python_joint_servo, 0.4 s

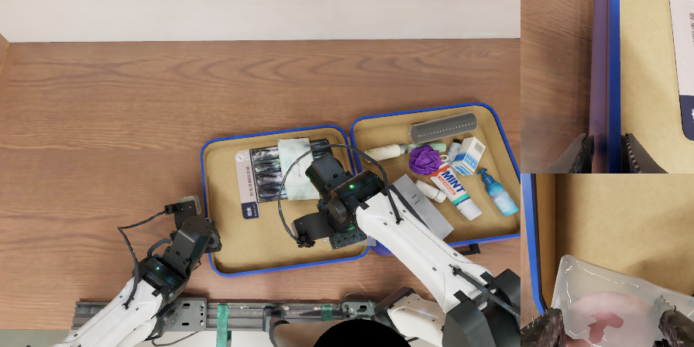R joints 33 81 53 -63 1 -75, 183 -134 106, -1 -5 -100, 96 29 -3, 49. L joints -35 50 7 -7 -12 -44, 206 160 44, 64 -16 -75, 14 -94 31, 15. Camera 18 16 914, 34 2 -94, 1 -100 -2
right.servo_j([0.582, 1.418, 0.920, -1.106, 0.020, -1.304])
right.gripper.move(0.049)
left.servo_j([-0.606, 0.875, 0.123, -0.127, -0.217, -0.772])
left.gripper.move(0.015)

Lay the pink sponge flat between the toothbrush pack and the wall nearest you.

right.servo_j([0.656, 1.488, 0.791, -0.925, -0.029, -1.279])
right.gripper.move(0.045)
left.gripper.move(0.008)
